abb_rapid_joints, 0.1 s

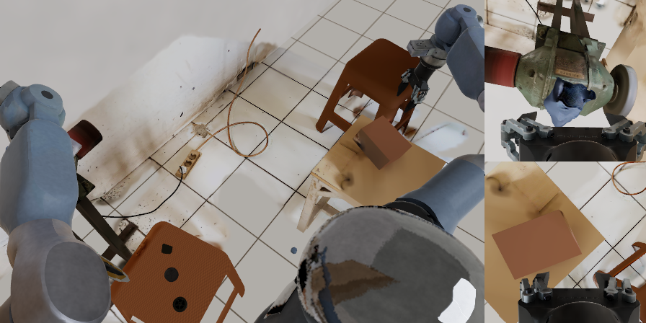R joints -168 15 132 54 14 6 -87, 166 -803 697, 7 7 -100, 71 -71 0, 70. L joints -67 -86 109 -52 -6 -29 54, 766 111 884, 56 17 -81, -29 96 0, 103. Camera 80 151 1594, 33 -42 -84, -78 -62 0
T_ROB_R: MoveAbsJ [-167.8,14.5,131.9,54.0,14.0,5.8,-87.1], vmax, fine, tool0;
T_ROB_R: g_MoveTo 69.8;
T_ROB_L: MoveAbsJ [-66.6,-85.7,109.2,-52.3,-6.4,-28.6,53.9], vmax, fine, tool0;
T_ROB_L: g_MoveTo 103.4;

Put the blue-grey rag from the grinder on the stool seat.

T_ROB_R: g_MoveTo 69.1;
T_ROB_L: MoveAbsJ [-66.4,-85.6,108.7,-52.1,-6.2,-28.8,54.1], vmax, fine, tool0;
